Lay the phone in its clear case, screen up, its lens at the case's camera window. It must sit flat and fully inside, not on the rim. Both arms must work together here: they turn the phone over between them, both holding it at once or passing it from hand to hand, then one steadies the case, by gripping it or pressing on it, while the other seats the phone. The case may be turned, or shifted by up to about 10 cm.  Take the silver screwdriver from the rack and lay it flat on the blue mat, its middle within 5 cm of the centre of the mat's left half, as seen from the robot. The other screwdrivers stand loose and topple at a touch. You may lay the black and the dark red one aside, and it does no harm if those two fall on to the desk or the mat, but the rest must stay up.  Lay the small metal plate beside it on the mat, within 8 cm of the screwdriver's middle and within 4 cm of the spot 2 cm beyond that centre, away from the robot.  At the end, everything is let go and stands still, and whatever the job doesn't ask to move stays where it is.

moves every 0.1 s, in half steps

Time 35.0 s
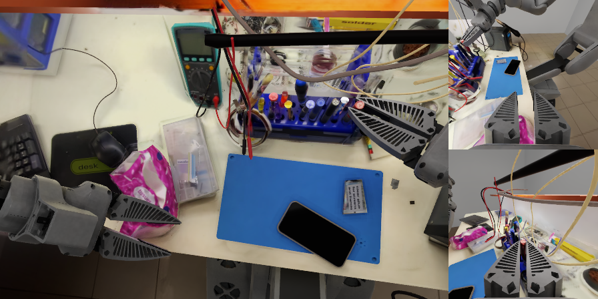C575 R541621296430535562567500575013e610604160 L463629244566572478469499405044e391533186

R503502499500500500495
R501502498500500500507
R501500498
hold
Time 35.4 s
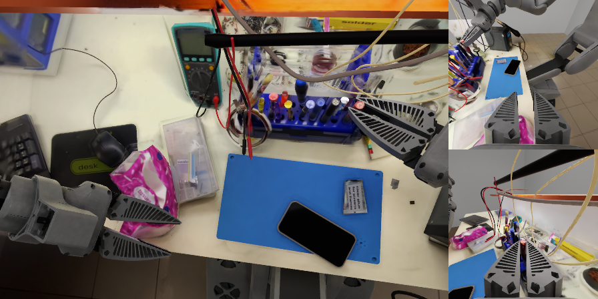C575 R542621296430535562567500575013e610604160 L463629244566572478469499405044e391533186

hold
R503494497
R504486495
R504480474
R505480450
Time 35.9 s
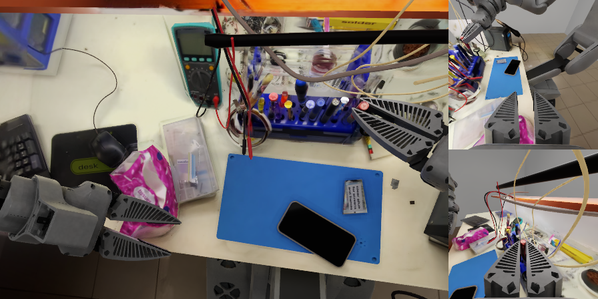C575 R542617293430535563566499575013e612603158 L463629244566572478469499405044e391533186

R502500432497498497500
R497516421495496491500
R482538437490486477500
R470558456485478464500
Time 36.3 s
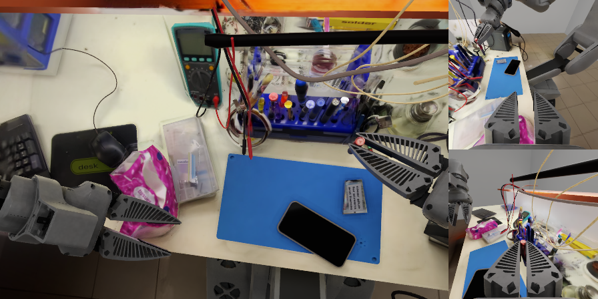C575 R539623279430546555561497579013e617601153 L463629244566572478469499405044e391533186

R471548475485476457500
R473536487488476456500
R471534491488474456500
R468532494488474456500
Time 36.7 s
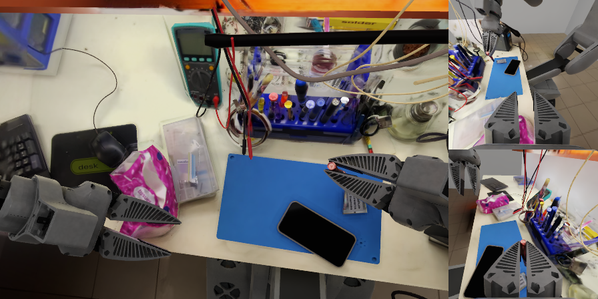C575 R532638272441573535542491590013e616592170 L463629244566572478469499405044e391533186

R467530497489474457500
R465528497489474459500
R464530505493480469500
R464530515497488480500
